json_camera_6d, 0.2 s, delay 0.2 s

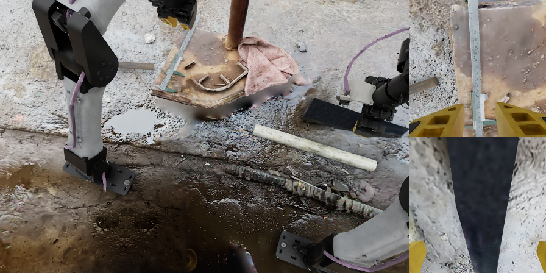R 424 -66 656, 2 24 97, 31 -92 22, 94. L -64 -293 635, 6 24 97, 94 32 -14, 26. Camera 708, -1 -28 -96
{"right": {"position": [0.424, -0.066, 0.656], "rotation": [-0.949, -0.299, 0.099, 0.314, -0.923, 0.222], "gripper": 0.094}, "left": {"position": [-0.064, -0.293, 0.635], "rotation": [0.338, -0.918, 0.207, 0.939, 0.315, -0.136], "gripper": 0.026}}

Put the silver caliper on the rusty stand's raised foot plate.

{"right": {"position": [0.423, -0.066, 0.656], "rotation": [-0.949, -0.299, 0.099, 0.314, -0.923, 0.223], "gripper": 0.094}, "left": {"position": [-0.064, -0.292, 0.636], "rotation": [0.339, -0.916, 0.213, 0.939, 0.316, -0.133], "gripper": 0.027}}
